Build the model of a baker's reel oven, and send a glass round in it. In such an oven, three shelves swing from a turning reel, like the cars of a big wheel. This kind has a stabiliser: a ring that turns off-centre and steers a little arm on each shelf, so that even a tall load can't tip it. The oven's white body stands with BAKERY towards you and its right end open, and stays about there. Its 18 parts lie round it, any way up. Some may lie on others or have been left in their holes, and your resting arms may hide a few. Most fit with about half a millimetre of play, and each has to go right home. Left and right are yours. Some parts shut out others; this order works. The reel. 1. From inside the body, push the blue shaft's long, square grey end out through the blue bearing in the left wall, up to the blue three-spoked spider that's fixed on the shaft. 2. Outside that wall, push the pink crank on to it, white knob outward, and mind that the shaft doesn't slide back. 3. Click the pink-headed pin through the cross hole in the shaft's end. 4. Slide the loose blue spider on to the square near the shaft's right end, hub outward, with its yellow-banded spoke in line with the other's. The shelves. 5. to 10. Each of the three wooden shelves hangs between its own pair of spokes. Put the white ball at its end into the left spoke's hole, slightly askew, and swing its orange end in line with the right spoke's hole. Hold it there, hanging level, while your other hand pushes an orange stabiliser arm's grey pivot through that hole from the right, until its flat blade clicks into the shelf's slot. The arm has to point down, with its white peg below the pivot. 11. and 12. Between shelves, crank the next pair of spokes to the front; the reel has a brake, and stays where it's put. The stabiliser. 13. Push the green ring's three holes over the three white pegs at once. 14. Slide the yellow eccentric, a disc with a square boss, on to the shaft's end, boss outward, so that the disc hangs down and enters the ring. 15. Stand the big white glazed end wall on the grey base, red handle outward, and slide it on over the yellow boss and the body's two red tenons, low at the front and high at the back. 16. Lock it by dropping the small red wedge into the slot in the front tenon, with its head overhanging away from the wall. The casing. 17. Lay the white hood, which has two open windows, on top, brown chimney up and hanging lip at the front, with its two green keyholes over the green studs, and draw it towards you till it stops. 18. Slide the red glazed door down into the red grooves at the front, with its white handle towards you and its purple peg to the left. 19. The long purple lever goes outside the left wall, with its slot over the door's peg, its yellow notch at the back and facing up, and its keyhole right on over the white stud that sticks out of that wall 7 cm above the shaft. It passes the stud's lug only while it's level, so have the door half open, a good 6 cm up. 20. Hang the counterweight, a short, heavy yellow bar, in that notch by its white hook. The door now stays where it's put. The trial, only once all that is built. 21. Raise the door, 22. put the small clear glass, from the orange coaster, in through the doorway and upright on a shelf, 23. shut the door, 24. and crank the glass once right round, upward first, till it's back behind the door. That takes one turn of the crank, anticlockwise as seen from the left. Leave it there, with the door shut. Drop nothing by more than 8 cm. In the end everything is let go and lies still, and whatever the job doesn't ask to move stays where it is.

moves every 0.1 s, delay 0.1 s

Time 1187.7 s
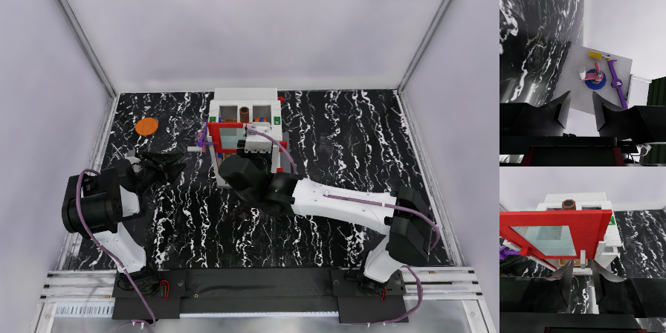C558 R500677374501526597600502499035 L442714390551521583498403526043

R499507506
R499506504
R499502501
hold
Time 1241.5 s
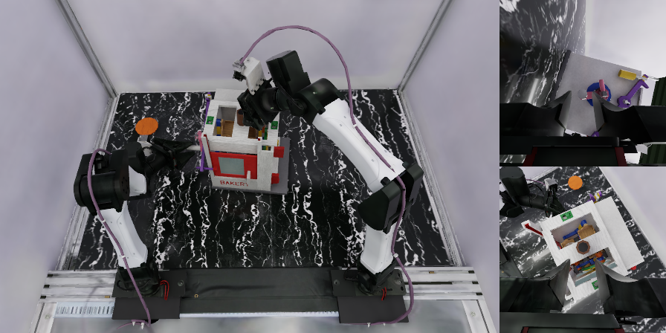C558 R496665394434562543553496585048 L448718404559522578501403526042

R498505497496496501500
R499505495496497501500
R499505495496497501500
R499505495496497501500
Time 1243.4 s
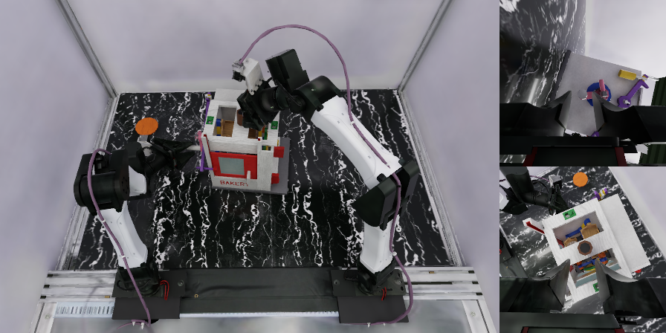C558 R495667393432563538549500587048 L448718404559522578501403526042

R482511514503502502500
R485514512
R486514509500502500500
R487512504
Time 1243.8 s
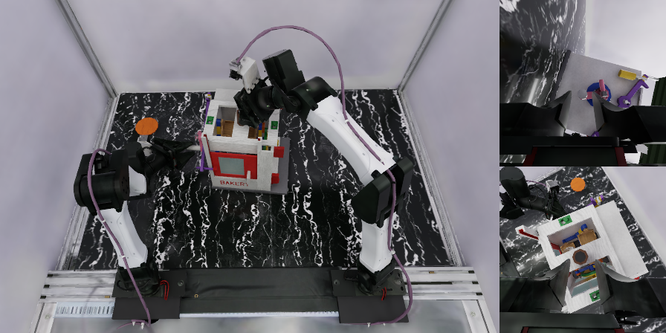C558 R493669397432561540550498587048 L448718404559522578501403526042

R488512502
R489507499
R491503496
R492504493
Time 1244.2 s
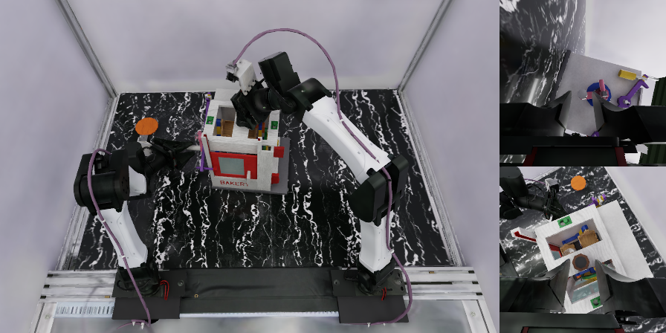C558 R491671397432562540549499587048 L448718404559522578501403526042

R494505491
R495506488498501500500
R496501487
R497495489
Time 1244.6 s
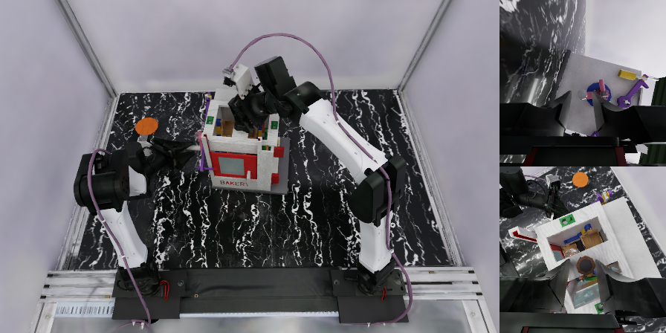C558 R489674396432563538549500587048 L448718404559522578501403526042

R497495488499500502500
R496495486
R496495485499499502500
R495495484
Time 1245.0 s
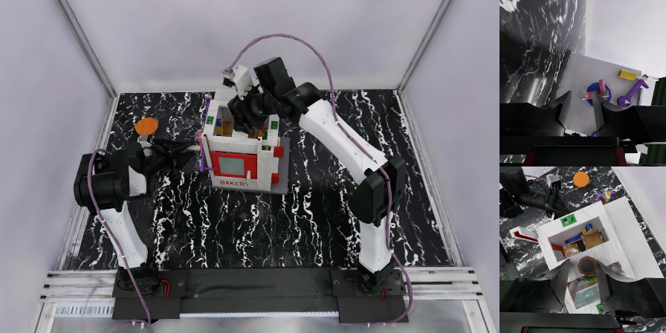C558 R489674396432563538549500587048 L448718404559522578501403526042

R495495485
R495495486
R496495486
R496495486
R496495486
R496495486
R496495488
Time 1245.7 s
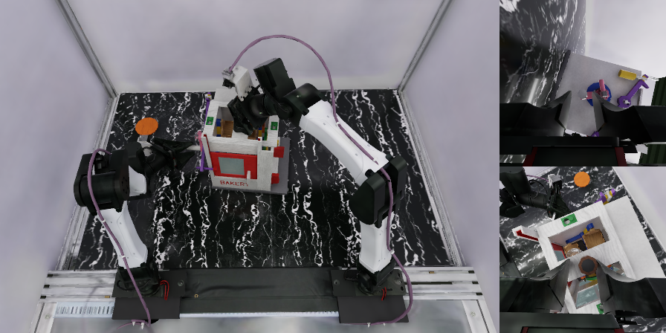C558 R489674395432563538549500587048 L448718404559522578501403526042

R496496490
R496496490
R496496491498498501500
R496496491498497501500
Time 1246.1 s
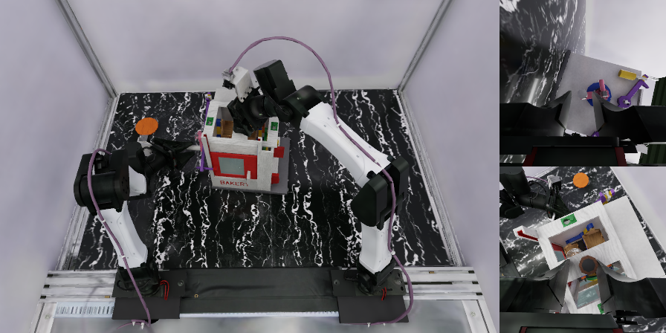C558 R489674394433562539550500586049 L448718404559522578501403526042

R496496491498497501500
R497496491498497501500
R497496492498497501500
R497496492498497501500
R497497492498497501500
R497496492498497501500
R497497493498498501500
R497497493498498501500
R497497492498498501500
R497497492498498501500
R497497493498498501500
R497497493498498501500
R497497493498498501500
R498496497499498501500
R500495501500499500500
R500493504
R500493508501499501500
R499495510
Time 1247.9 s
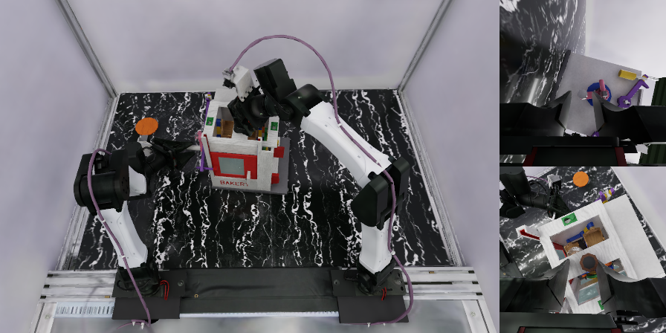C558 R490672393433563539551500586050 L448718404559522578501403526042

R498499512
R501498509502499501500
R505497506501498501500
R511493502
R516490497500498500500
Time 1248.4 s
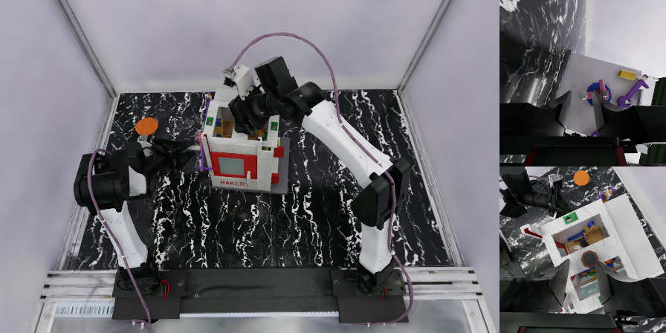C558 R490671392433564538551501586050 L448718404559522578501403526042

R524485492500497499500
R529482489500497499500
R540480499504501498500
R547483508506503497500
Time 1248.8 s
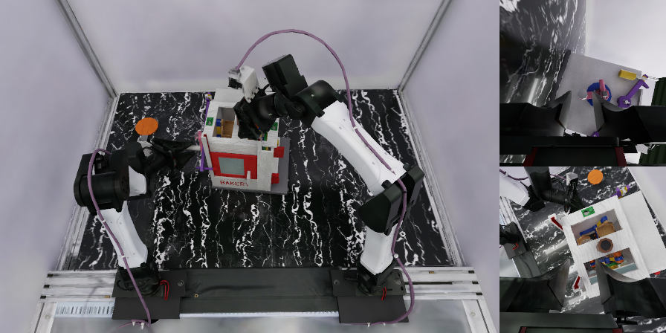C558 R493664382428563529543508590049 L448718404559522578501403526042

R554489516507505497500
R560496522508507496500
R550507527507507494500
R549515527506507493500
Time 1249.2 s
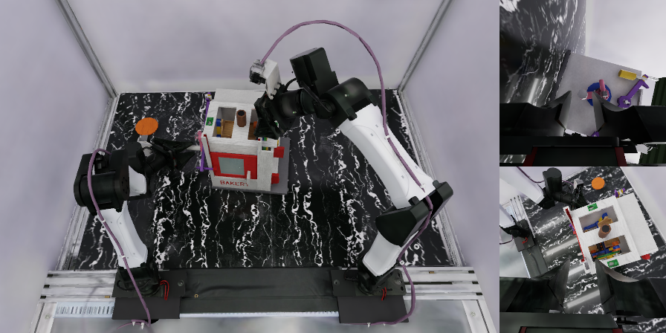C558 R505654376425559530541507591049 L448718404559522578501403526042

R545519529505507493500
R548523530504508493500
R540520532504508493500
R535518531505507493500
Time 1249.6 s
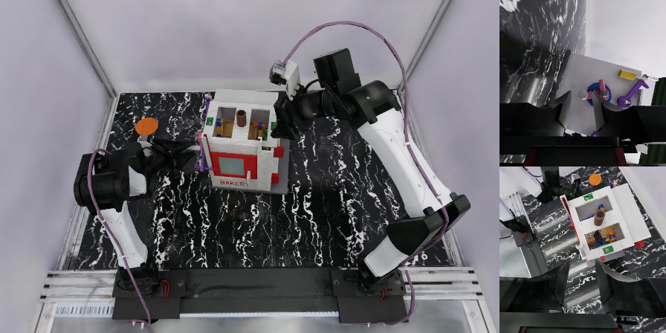C558 R514653374425559531542507590049 L448718404559522578501403526042

R532518531505507493500
R533521531504508493500
R534521532504509493500
R531520532504508493500
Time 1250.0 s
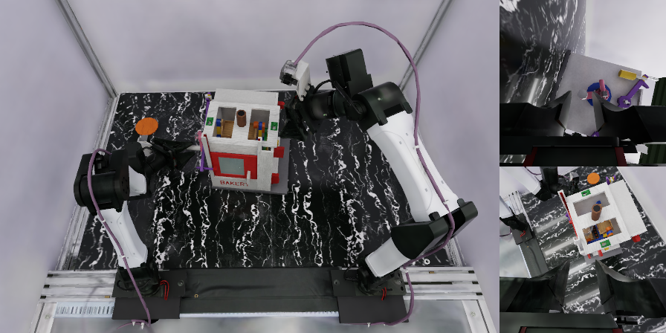C558 R519653374425558531543507590049 L448718404559522578501403526042

R529519532504508493500
R529520532504508492500
R529522532503508492500
R529521532503508492500
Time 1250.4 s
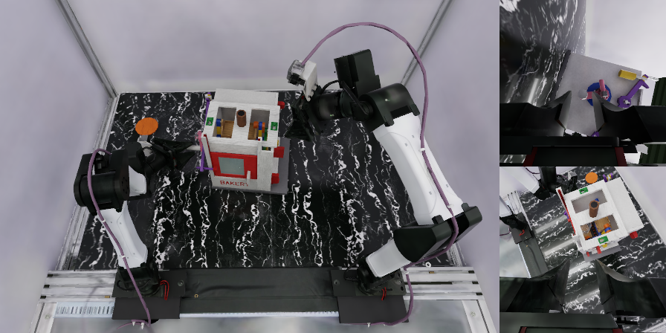C558 R522652374425558532544506590049 L448718404559522578501403526042

R526521532503508493500
R523521532504508493500
R521521531504507493500
R521520532504507493500
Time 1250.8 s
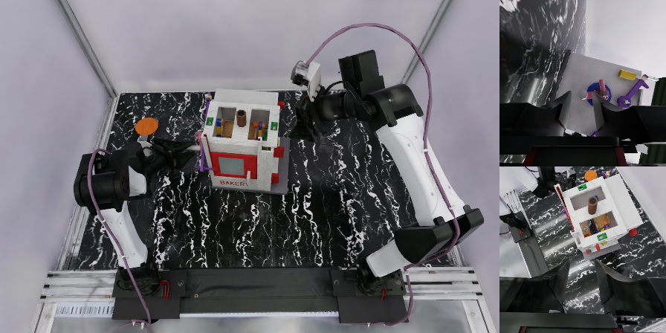C558 R524653373426558532544507590049 L448718404559522578501403526042

R520518534504507493500
R520519535504508493500
R517518532504507493500
R511517527503506494500
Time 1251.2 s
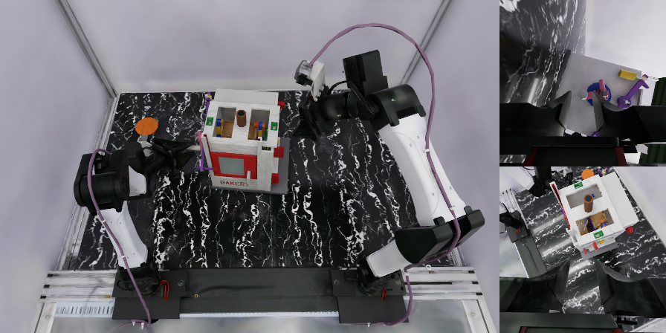C558 R527654376427559535546504589049 L448718404559522578501403526042

R506512519502504495500
R504505512502503497500
R502498505
R501496501
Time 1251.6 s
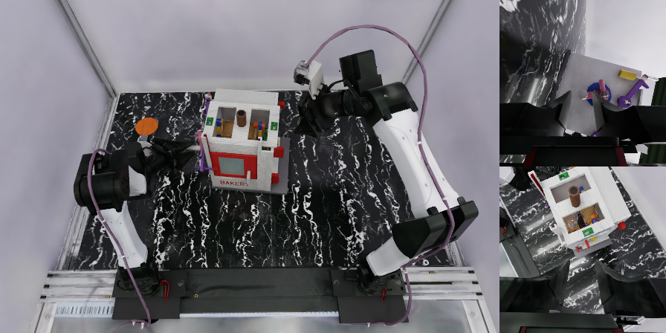C558 R528659382432562538549501587049 L448718404559522578501403526042

R500496499
R499496498
R499496497
R499496497
R499496498
R499496498
R499496498
R499496498
R499497498
R499497498
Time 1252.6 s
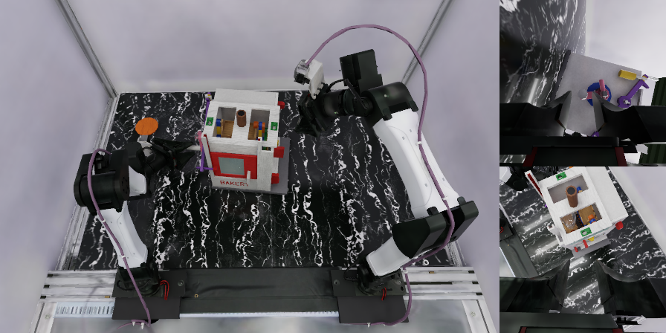C558 R529658382432562539550499587049 L448718404559522578501403526042

R499498498
R500499497
R500499498
R500500497
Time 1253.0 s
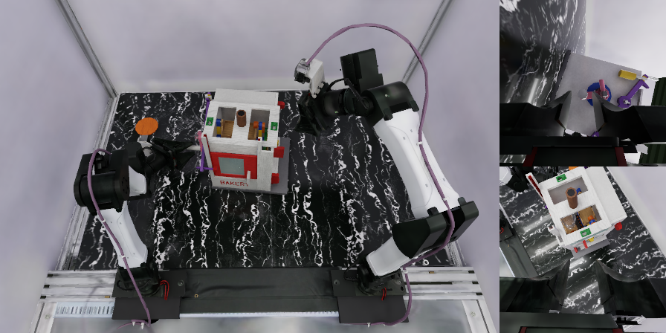C558 R529658382432562540550499587049 L448718404559522578501403526042

R500500497
R500500498 L500498501500500500493
R500500498 L500497501500500500493
R500500498 L500497501500500500460
R500500498 L500497501501500500465
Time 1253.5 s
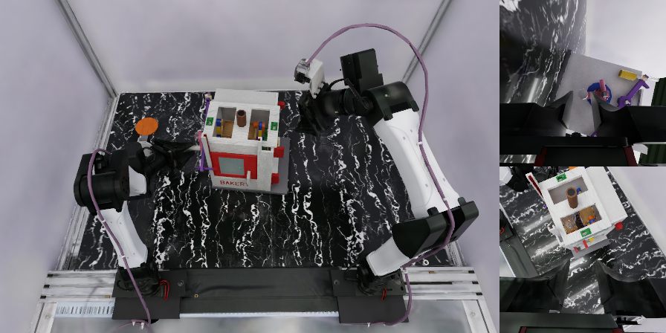C558 R529658382432562540550500587049 L448719404559522578501404527029

L500496501501500500478
L501501499499500500484
L501501499499500500485
L501501499499500500485
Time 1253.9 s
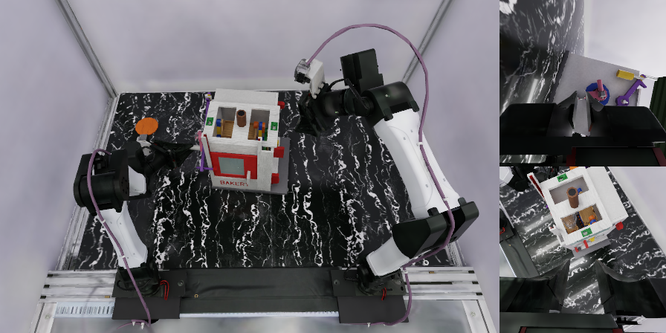C558 R529658382432562539550500587049 L447718404559521578501403525017

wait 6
L501500494
L500499489499501500490
L500498485498501500490
L500497483497501499490
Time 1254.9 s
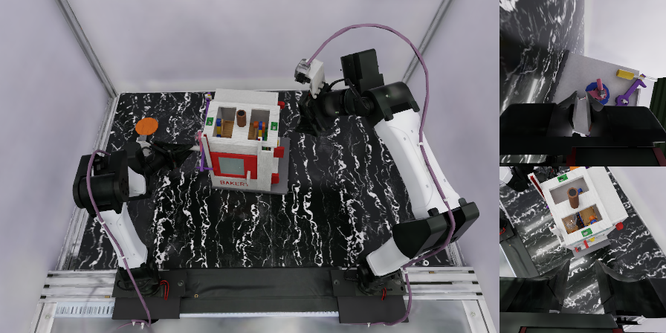C558 R529657382432561539550500587049 L447717403558522579501403526017

L500495482497502499490
L500493481496503498490
L500491481496503498490
L502489481497504497490
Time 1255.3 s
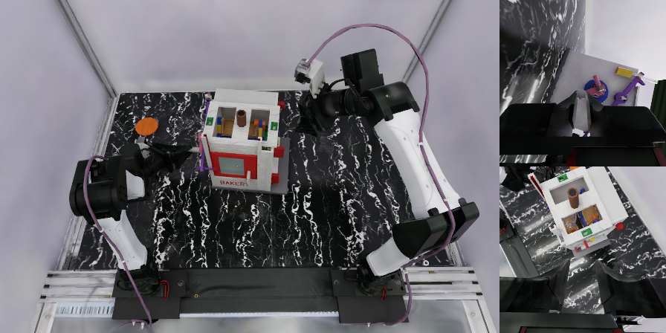C558 R529657382432561539550500587049 L447715401556524579501404528017

L502487483498504497490
L502485486498505497490
L502482488499505497490
L502479490500505497490
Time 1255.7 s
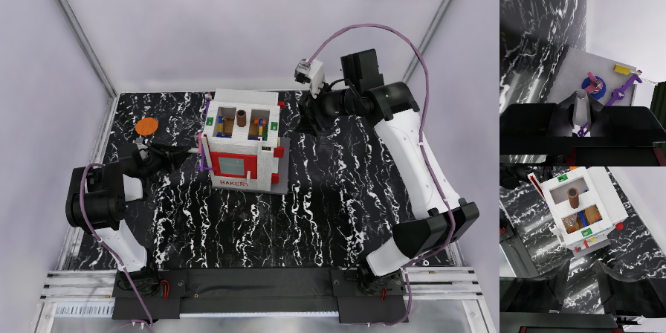C558 R529657382432561539550500587049 L447713398555527579501405531017

L502473495503505497490
L502467500507505498490
L502470501508505498490
L502472502508506498490
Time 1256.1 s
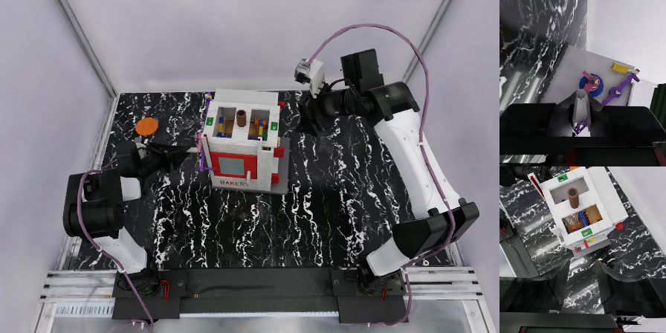C558 R529657382432561539550500587049 L446711397555529579502406534017

L502472502509505497490
L503472502509505497490
L503472502510505497490
L503472502510505497490
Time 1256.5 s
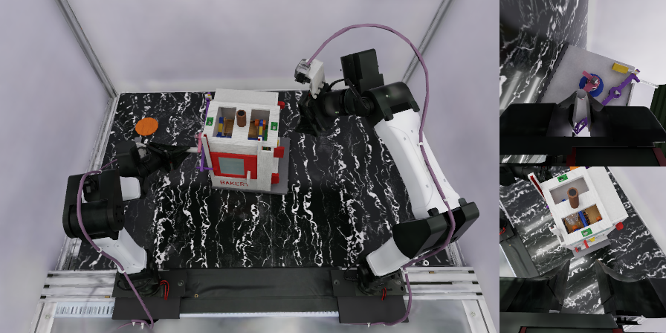C558 R529658382432562539550500587049 L446711397555530578502406534017

L502473502509505497490
L503473502509505498490
L503475502509505498490
L503479503508504498490
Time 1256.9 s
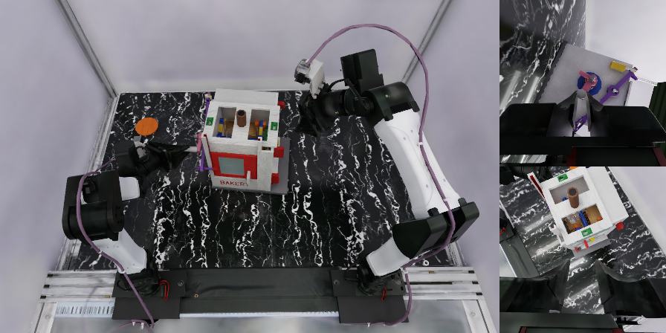C558 R529658382432562539550500587049 L446709397556528578501405532017

L503485503506503499490
L502490503504501499490
L502494503
L502497502
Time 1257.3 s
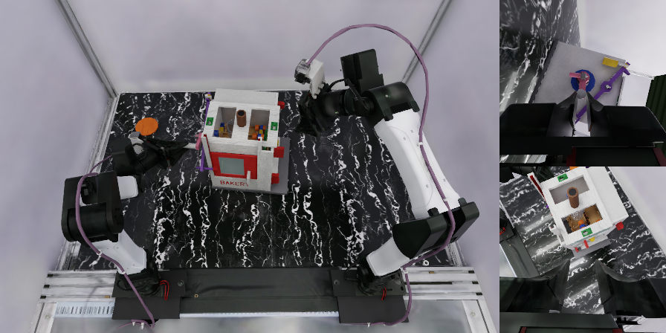C558 R529658382432562539550500587049 L446704397559523578501404527017

L501500502
L501502501
L501503501
L501504501
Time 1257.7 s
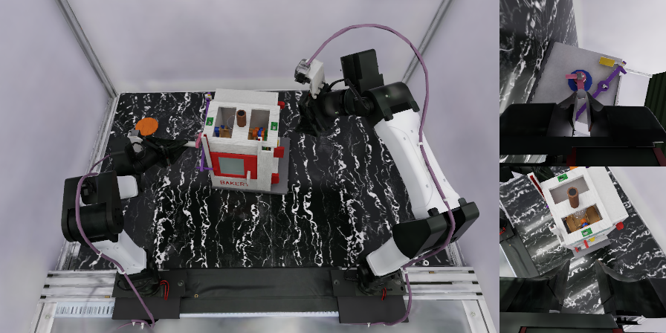C558 R529658382432562539550500587049 L446703398559521578500403525017

L501504500
L501504500
L501504500
L501504500
L501504500
L501503502496499500490
L501501503493499500490
L501496507494499500490
L501492511496499500490
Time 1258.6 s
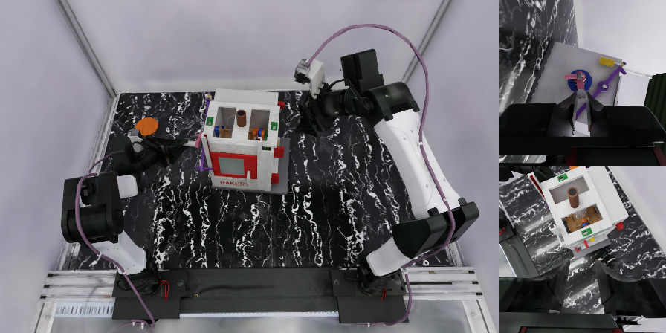C558 R529658382432562539550500587049 L446702398559522578500404527017

L501491515
L501494516497498500490
L501498516497499500490
L501499517
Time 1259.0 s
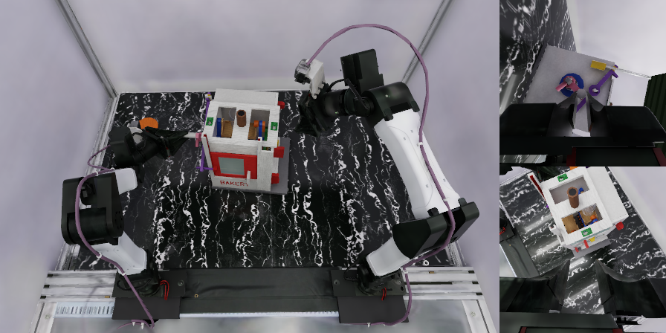C558 R529658382432562539550500587049 L447697402558522579501403526017

L501500519498500499490
L501501521
L501503521500500499490
L500504522
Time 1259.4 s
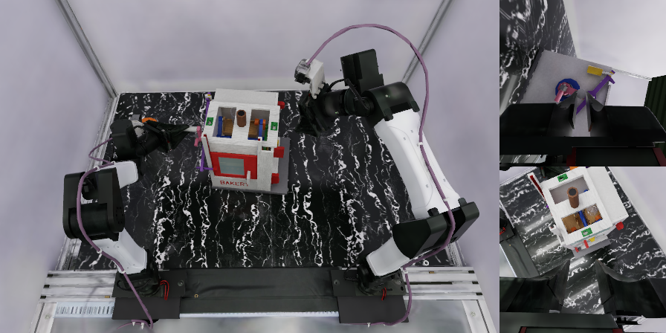C558 R529658382432562539550500587049 L447696407558522579502403526017

L500506522
L500508522501499499490
L500510521
L500512520
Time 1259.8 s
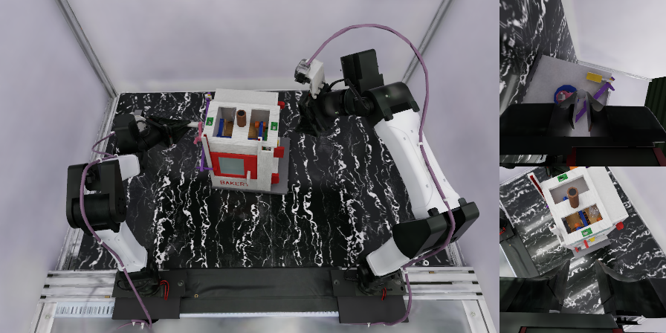C558 R529658382432562539550500587049 L448697412559522578502403526017

L500515519
L500516517
L500515514500498499490
L499515512499498500490
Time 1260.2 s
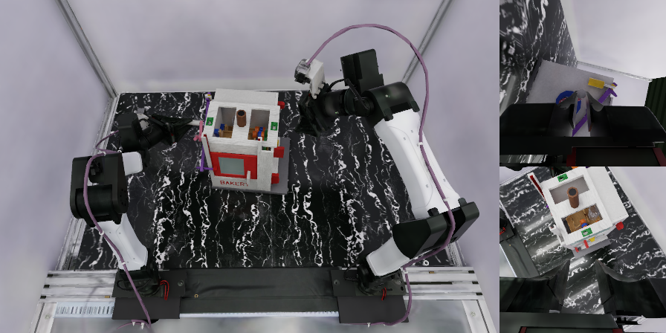C558 R529658382432562539550500587049 L449699416559521578501403525017

L499516510
L499518509
L499519509498498500490
L499519508497498500490
